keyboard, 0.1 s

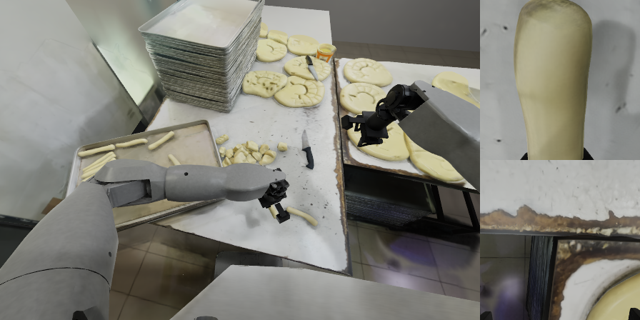R 458 514 397, 6 99 13, 12 -13 98, 66. L 116 699 202, 1 100 0, -91 1 -41, 22. Base. Head 2 60. Camera 765, 0 87 50, 100 0 0

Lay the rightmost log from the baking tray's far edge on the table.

L> d3 f5 w2 x4
